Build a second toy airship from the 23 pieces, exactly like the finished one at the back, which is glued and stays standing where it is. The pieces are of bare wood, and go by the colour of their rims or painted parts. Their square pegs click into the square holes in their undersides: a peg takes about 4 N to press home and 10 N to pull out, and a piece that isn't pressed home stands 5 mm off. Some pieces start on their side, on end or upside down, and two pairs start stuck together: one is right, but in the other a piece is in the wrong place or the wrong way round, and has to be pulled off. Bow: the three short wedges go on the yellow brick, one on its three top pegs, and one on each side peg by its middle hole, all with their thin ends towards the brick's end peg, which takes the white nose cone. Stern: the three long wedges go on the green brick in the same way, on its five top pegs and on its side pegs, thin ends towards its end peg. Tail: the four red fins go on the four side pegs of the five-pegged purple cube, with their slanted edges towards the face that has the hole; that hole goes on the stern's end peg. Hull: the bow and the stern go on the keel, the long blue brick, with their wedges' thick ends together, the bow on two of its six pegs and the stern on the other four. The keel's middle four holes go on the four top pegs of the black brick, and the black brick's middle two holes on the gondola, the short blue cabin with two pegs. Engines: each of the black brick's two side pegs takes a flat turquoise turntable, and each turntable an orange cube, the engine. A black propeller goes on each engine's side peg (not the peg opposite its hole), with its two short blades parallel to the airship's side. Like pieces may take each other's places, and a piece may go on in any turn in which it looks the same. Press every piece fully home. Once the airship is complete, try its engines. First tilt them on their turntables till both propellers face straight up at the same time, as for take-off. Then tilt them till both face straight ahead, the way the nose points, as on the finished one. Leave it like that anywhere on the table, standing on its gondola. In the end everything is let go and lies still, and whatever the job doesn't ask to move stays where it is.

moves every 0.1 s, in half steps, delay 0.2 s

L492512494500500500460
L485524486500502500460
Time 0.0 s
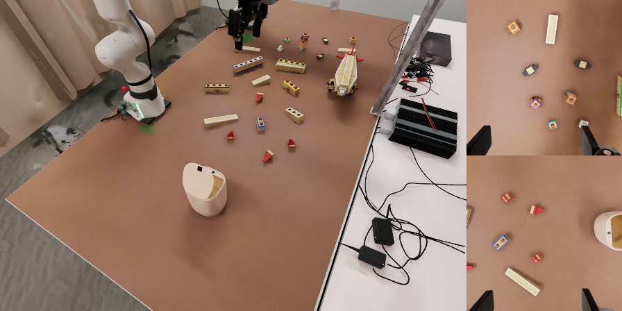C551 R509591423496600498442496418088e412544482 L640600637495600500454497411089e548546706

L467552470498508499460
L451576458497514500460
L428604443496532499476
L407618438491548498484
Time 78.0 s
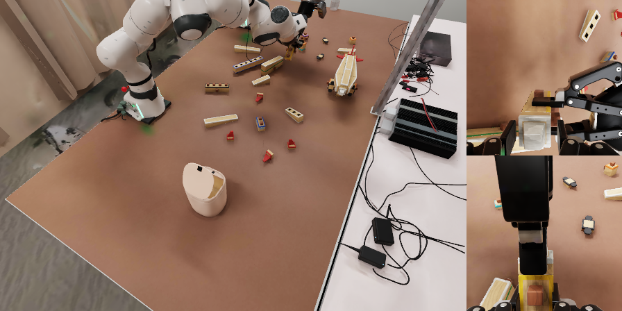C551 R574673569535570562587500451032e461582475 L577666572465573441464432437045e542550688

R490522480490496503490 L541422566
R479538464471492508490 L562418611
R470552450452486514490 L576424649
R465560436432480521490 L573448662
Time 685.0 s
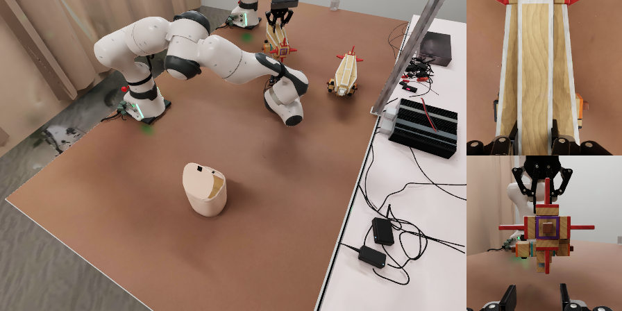C551 R556678526499500600600497501048e461605452 L554657578500600500400500493032e531548688

L498500499502566501490
R496500512 L500500500502566501490
R497498528 L500500500502568501490
R496500565 L500500500502568501490
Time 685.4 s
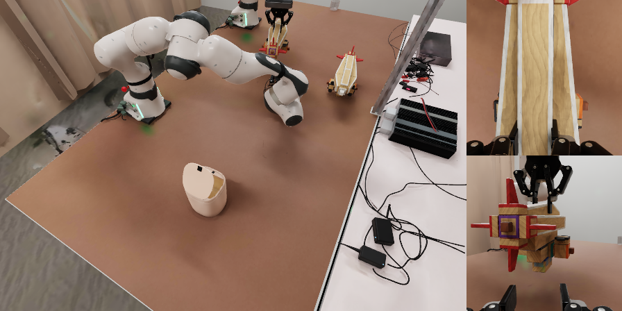C551 R556678526499500600600497501048e461605452 L553657578499600499404499528032e532548688

R496502599 L500500500502566501490
R496504622 L500500500502566501490
R494504631 L500502500502566501490
R496502605 L500502500503566500490
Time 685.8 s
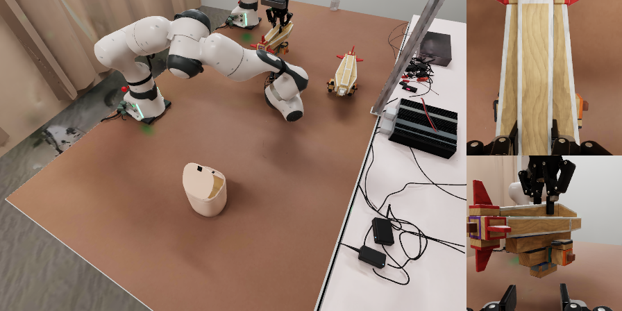C551 R555677534497500600600496503048e462604455 L553657578498600499420499560032e532548688

R498502576500506500500 L500502500503566500490
R500500543501508498500 L500502500502562501490
R503500522501508498500 L500502497502558501490
R503498510501510498500 L501502498502550501490
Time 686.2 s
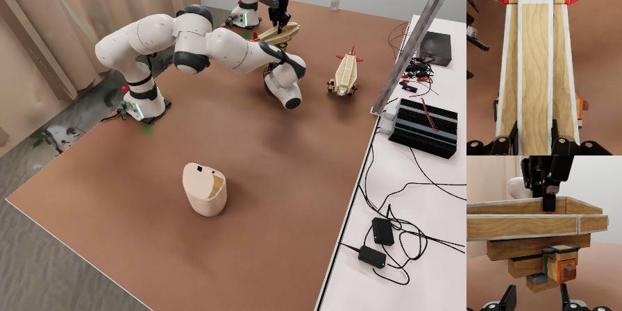C551 R554678551495501600600497505048e465604460 L553657578498600500445499583032e532548688

R502500504501510498500 L501502498502544501490
R502500504501510498500 L500502497502538501490
R500500503501508498500 L500502497502534501490
R500498503502508497500 L500502497502528501490
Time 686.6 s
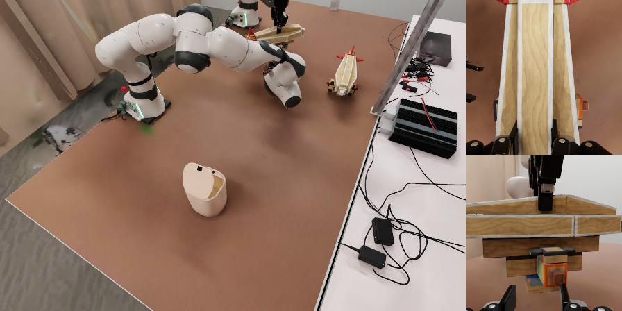C551 R555678553495501600600498505048e465604461 L553657578498600500468499595032e533548689

R499498502502506497500 L500502497503524500490
R496498499 L501502498503522500490
R495496496 L501502498502520501490
R498496493 L500504497502516501490
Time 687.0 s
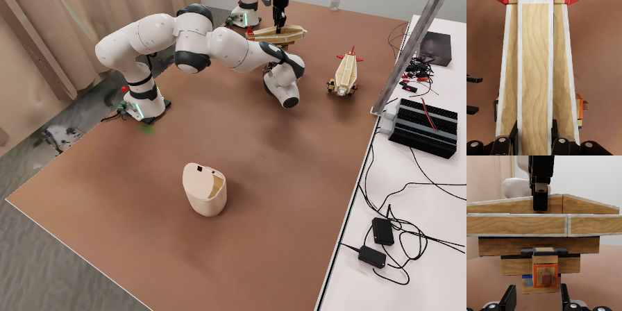C551 R555678554498499600600497502048e465604461 L553657578498600500482500598032e533548689

R499496494 L501504498502514501490
L498504499502512501490
L498504499502512501490
L498504499502510501490
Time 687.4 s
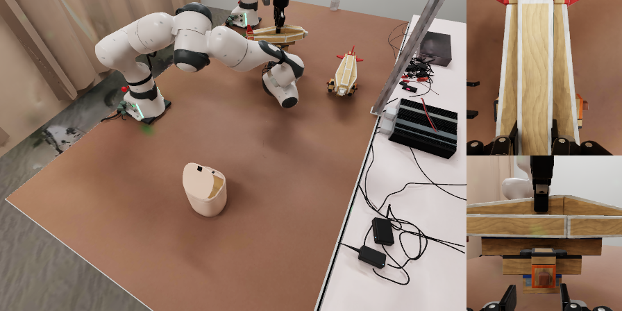C551 R555677553499500600600497501048e465602460 L554657578498600500490500600032e533548689

L498504499502510501490
L500504497502508501490
L500504497502508501490
hold
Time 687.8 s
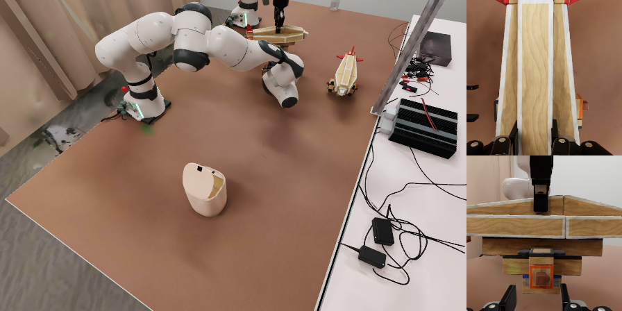C551 R555677553499500600600497501048e465602460 L553657578498600500495500600032e533548689

hold
L500504497
L500504497
L501504498
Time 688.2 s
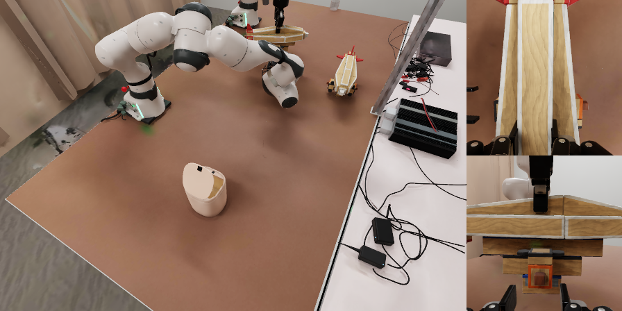C551 R554677553499500600600497501048e465602460 L553657578498600500497500600032e533548689

L501504498
L501504498
L500502497
hold
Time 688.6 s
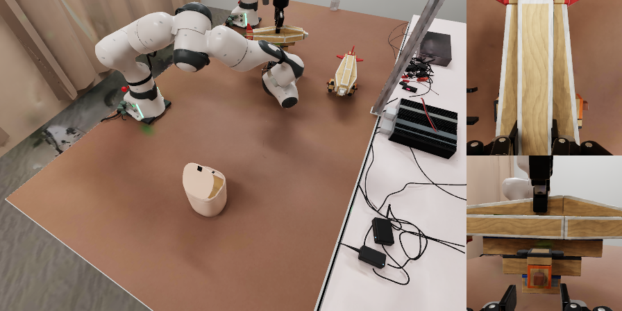C551 R554677553499500600600497501048e465602460 L553657578497600500498499600032e533548688

hold
hold
hold
hold
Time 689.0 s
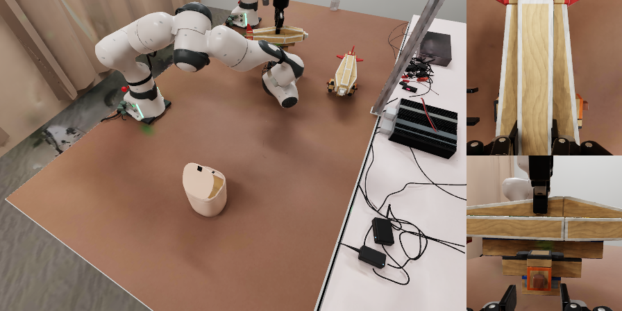C551 R554677553499500600600497501048e465602460 L553657577497600501498499600032e534549688

R500502520500502503500
R497502540498502506500
R496502555
R494502561
R494498555
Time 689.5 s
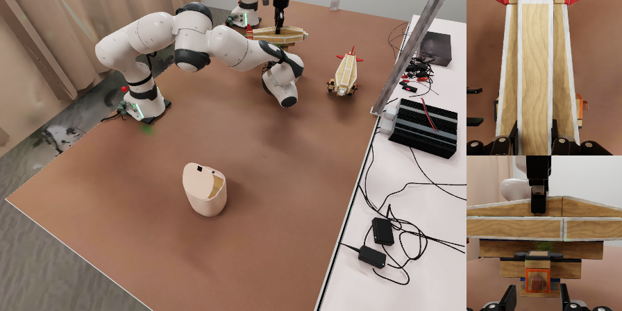C551 R555678556499499600600498501048e465602462 L553657577497600501498499600032e534549688

R495496546
R495496534
R496496525
R498498513
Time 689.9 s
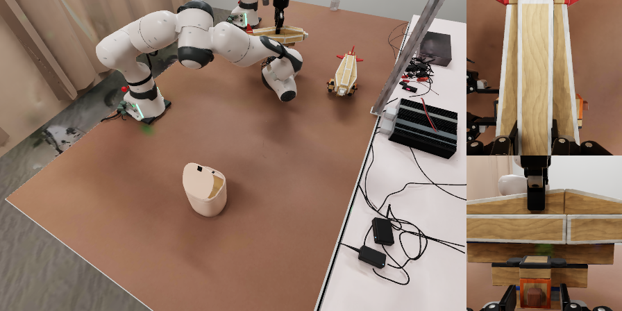C551 R554678564499500600600498501048e467602465 L553657577497600501498499600032e534549688

R497498508
R496498502
R497496500
R497496500
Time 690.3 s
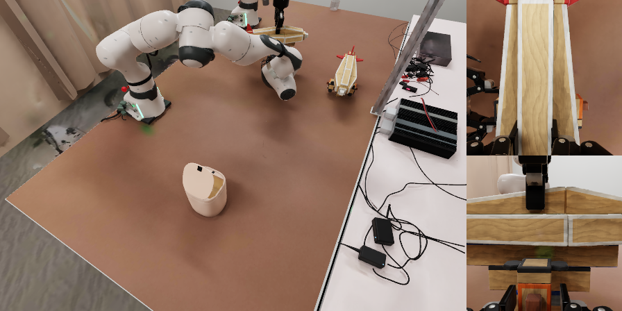C551 R554678567499501600600499501048e467602466 L553657577497600501498499600032e534549688

R497496500
R497496500
R496494499
R497494498
R496496495
R498498496
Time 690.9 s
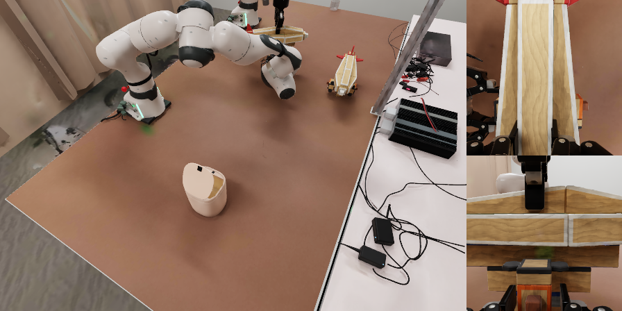C551 R554678567499501600600499501048e467602466 L553657577497600501498499600032e534549688

hold
hold
hold
hold
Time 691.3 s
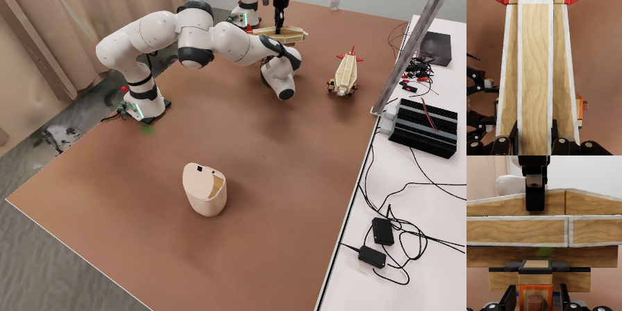C551 R554678567500500600600499500048e467602465 L553657577497600501498499600032e534549688

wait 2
R500502500500498500460
R500502500500498500460
R500502500500498500460
R500502500500498500468
R500502500500498500468
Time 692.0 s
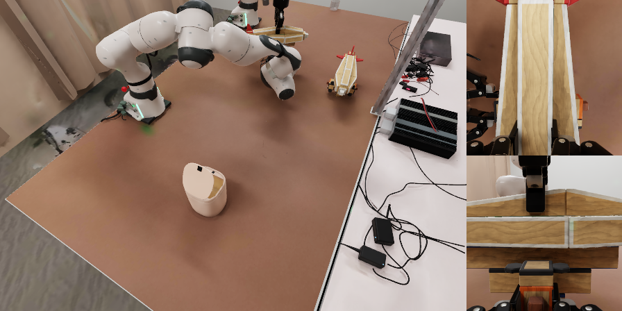C551 R554678567500500600600499500032e467602465 L553657577497600501498499600032e534549688

R500502500500498500468
hold
hold
hold
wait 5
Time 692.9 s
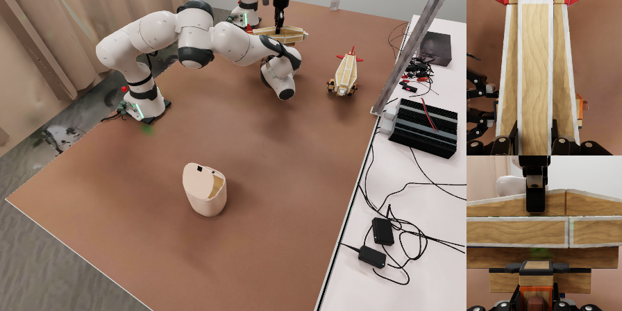C551 R554677567500500600600499500032e467602465 L553657577497600501498499600032e534549688

R500502500498500513490
R500502500498500526490
R501502498498500539490
R501500498498500549490
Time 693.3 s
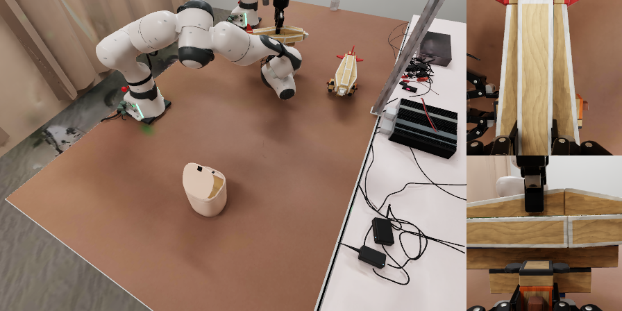C551 R554677567499500600600503501032e467602466 L553657578497600501498499600032e534549688

R501500498498500559490
R501500498498500566490
R501500498497502570490
R501500498498502576490
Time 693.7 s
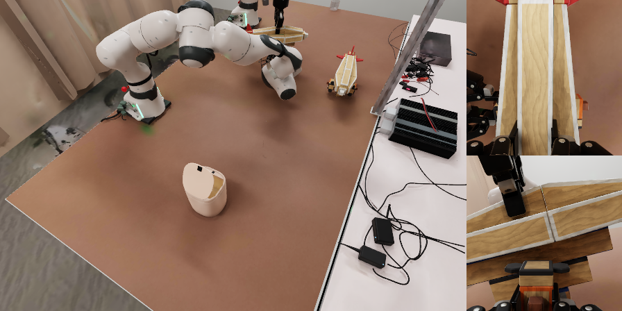C551 R554678567498500600596529502032e467602467 L553657578497600501498499600032e534549688

R501500498497502580490
R502498497498504583490
R504498498497504580490 L504498498
R504498498497506580490 L504498498
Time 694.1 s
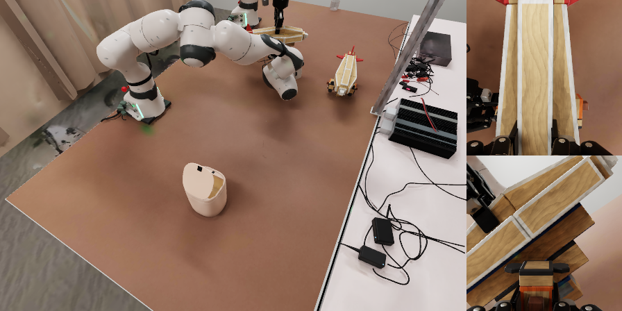C551 R554678567496501600576565502032e468603468 L553658578497600501498499600032e534549688

R504498498497506578490 L504498498
R502498497496506575490
R502498497497504570490
R502498497496504565490
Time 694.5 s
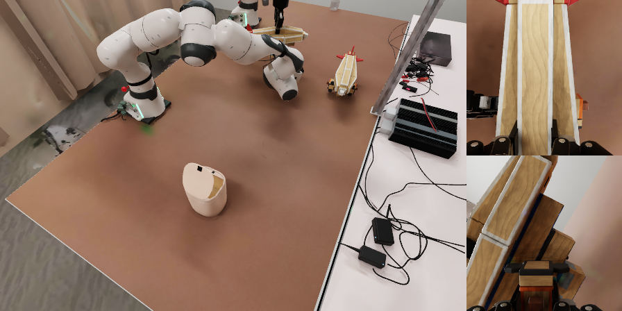C551 R554678567496500600542591501032e468603470 L553658578497600501498499600032e534549688

R502498497498504556490
R501498498498504549490
R500500497498506533490
R500500497497506518490
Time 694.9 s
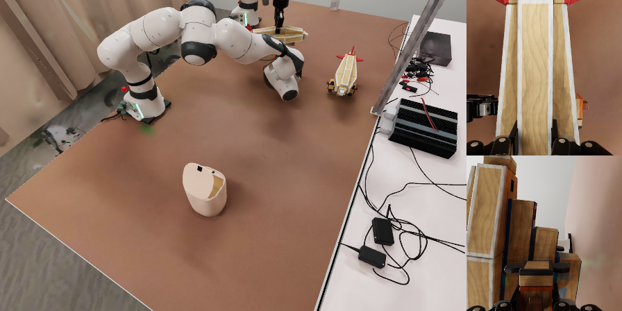C551 R554678567496500600510600500032e469603471 L553657578497600501498499600032e534549688

R500500497497506508490
R500500497498504503490
hold
hold
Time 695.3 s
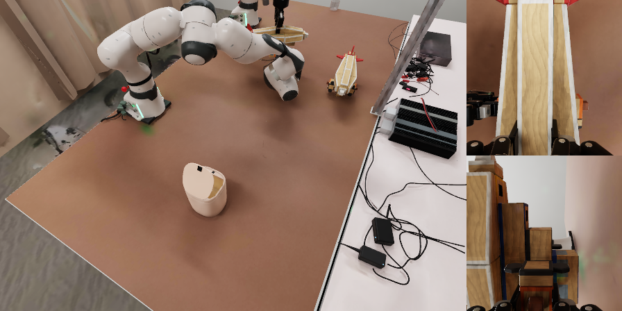C551 R554678567496500600500600500032e469603471 L553657578497600501498499600032e534549688

hold
R497500498
R497500498
R497500498
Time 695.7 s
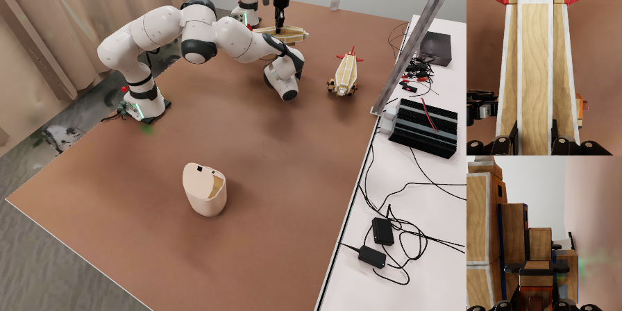C551 R554678567497501600499600499032e469602472 L554657578497600501498499600032e534549688

hold
hold
hold
hold
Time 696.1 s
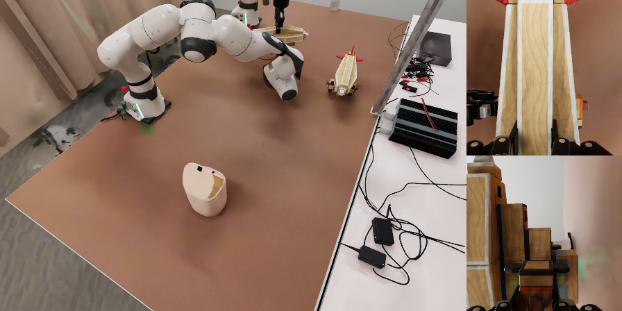C551 R554678567497501600498600499032e469601472 L554657577497600500498499600032e534549688

hold
hold
R500500500501502498517
R500500500501502498517
R500500500501502498517
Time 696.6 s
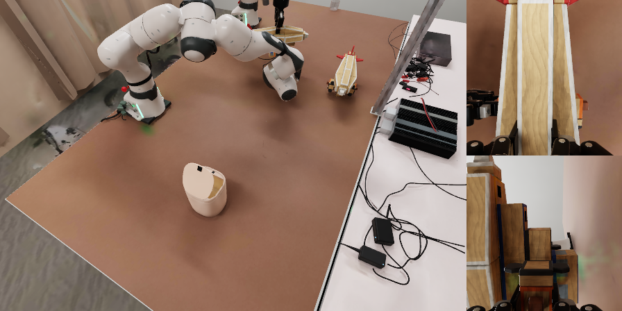C551 R554678567497501600499600498032e468600472 L553657577497600501498499600032e534549688

R501496498501500498509
R506490499
R507488500
R507490500
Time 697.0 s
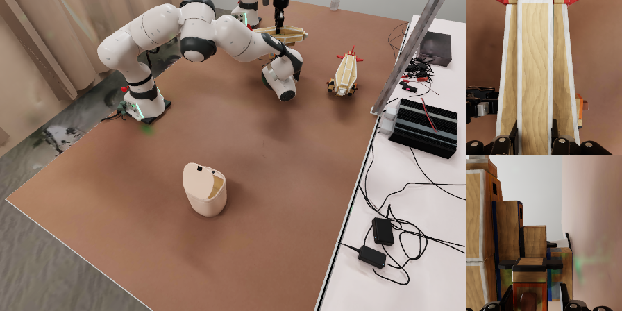C551 R553679567498502600499600498048e468600472 L553657577497600501498499600032e534549688

R506492502
R504496501
R504498501
R504500498
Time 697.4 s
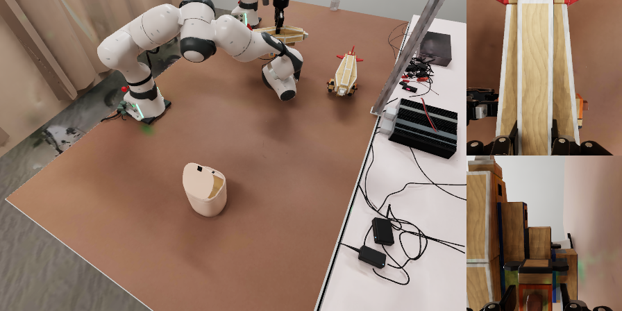C551 R553678567498501600500600499048e468600471 L553657577497600501498499600032e534549688

hold
hold
R501502488
R500502477
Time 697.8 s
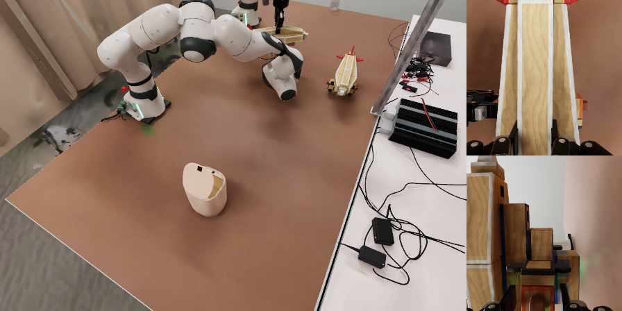C551 R554677567498501600500600499048e468600471 L553657577497600501498499600032e534549688

R499504444
R498504413
R495504376
R496502352
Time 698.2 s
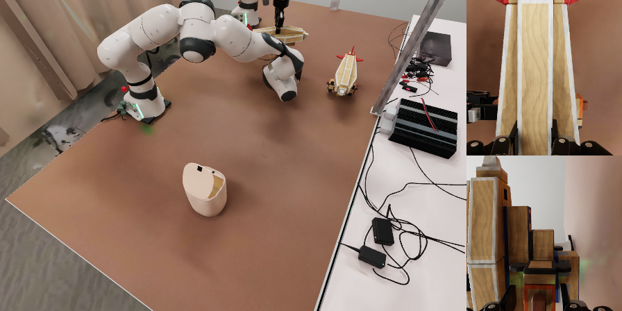C551 R555677563499501600500600499048e468600470 L554657578497600501498499600032e534549688

R496502355 L495506494
R496502369 L491512488
R496502409498496506500 L480528473501500498490
R495506444498496506500 L471542458
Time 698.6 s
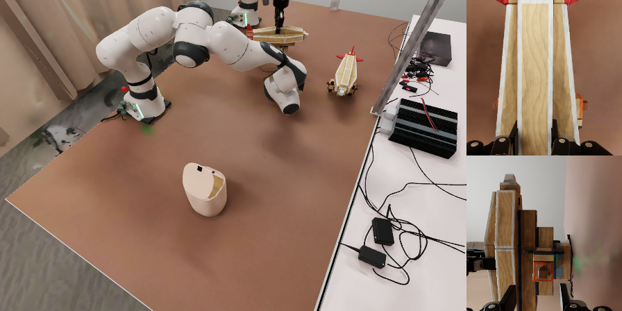C551 R555677542500500600501600500048e465601462 L553657578497600501498499600032e534549688

R495508476498494506500 L472560457501498496490
R494510495499494504500 L478572459
R493510502499494504500 L487570468498496496490
R495510504499494504500 L494562475497494498490
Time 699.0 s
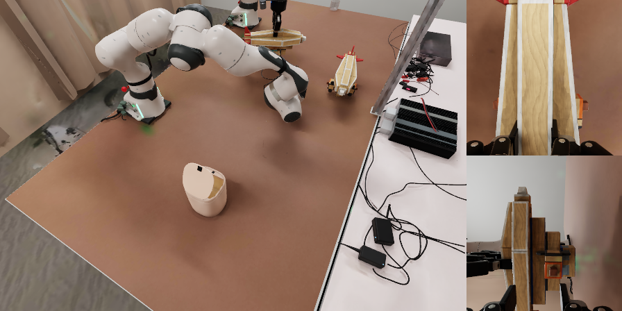C551 R555676531501500600501600500048e463601458 L550661575497600502500498600032e534550685

R495510504499494504500 L497546480497494498490
R495512504499494504500 L499534484497496498490
R498510503 L500524487498496496490
R500508503 L498520489496496495490
